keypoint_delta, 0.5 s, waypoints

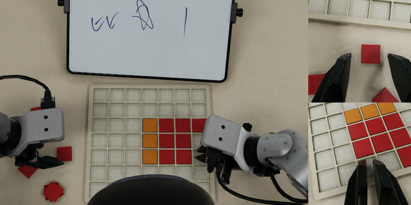R 96 844 262, -69 70 18, 25 0 97, 9. L -149 842 269, 57 82 5, 11 -1 -99, 44. Camera 864, 2 92 39, 100 -2 0

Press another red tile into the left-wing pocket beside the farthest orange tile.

R502509495503503503501503495 L500501500501498495500499504
